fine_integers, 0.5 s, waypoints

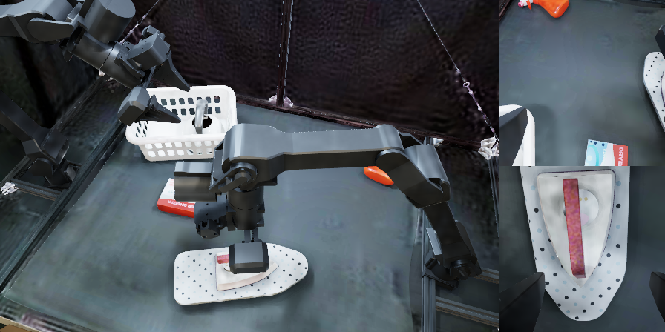R -101 -62 140, 0 -1 -100, 95 32 0, 65. L 63 116 295, 14 -74 -66, -98 -19 0, 86. Camera -405 -153 745, 61 17 -78, 27 -96 0
-10057,-6208,13991,18226,25533,-85,6487,6256,11598,29465,18933,-15699,8631,8584

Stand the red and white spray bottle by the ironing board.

-9106,-7056,14895,18601,25180,-302,8600,6256,11599,29457,18915,-15685,8652,8584
